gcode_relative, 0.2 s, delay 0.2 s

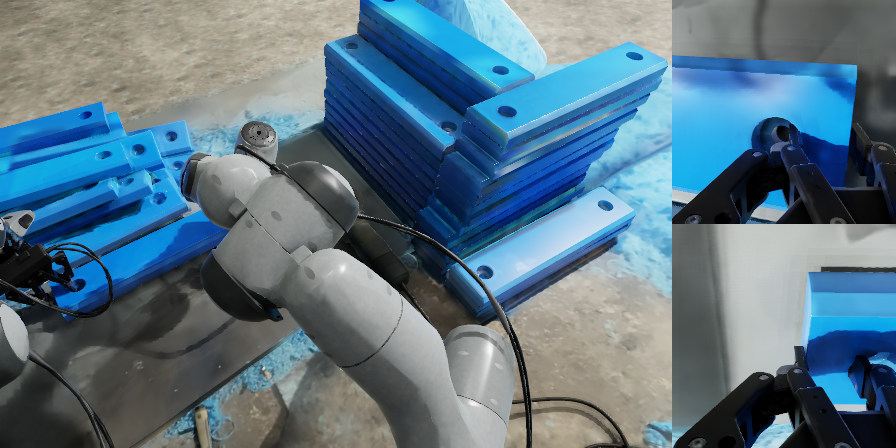R 742 -233 37, 39 6 -92, -14 99 1, 34. L 684 224 34, -17 -25 -95, -18 96 -22, 38. Camera -110 -20 939, 57 -32 -76, -49 -87 0

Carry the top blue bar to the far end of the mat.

T1 G91 G1 X-0.5 Y-0.3 Z-5.9 A0.0 B0.0 C0.0 S0.0
T2 G91 G1 X-0.3 Y0.4 Z-6.2 A0.0 B0.0 C0.0 S0.5
